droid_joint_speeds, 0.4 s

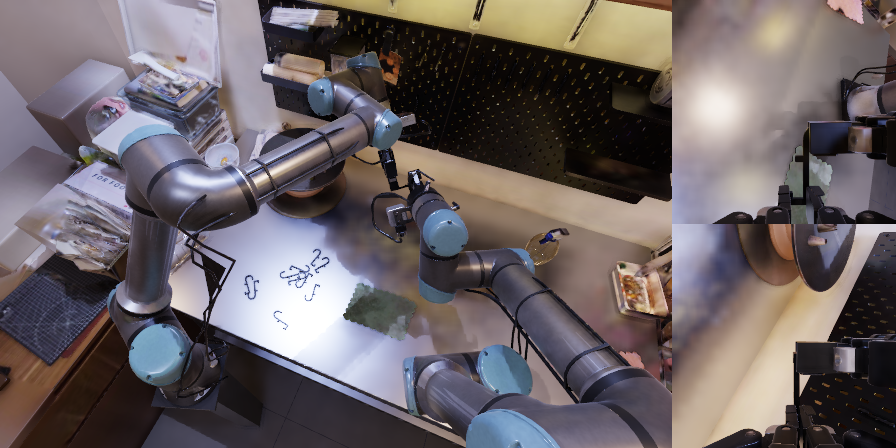R joints 98 -112 144 -179 -94 -284, 432 -188 303, 84 5 -55, 51 32 80, 4. L joints 44 -60 65 -87 -126 218, 445 -139 290, -50 -32 -81, -84 -4 54, 15. Camera -192 -24 1038, 56 3 -83, 6 -100 0

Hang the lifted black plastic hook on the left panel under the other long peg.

[0.00, 0.00, 0.00, 0.01, 0.00, 0.00, 1.00, 0.07, 0.01, -0.26, 0.30, 0.01, 0.08, 0.70]
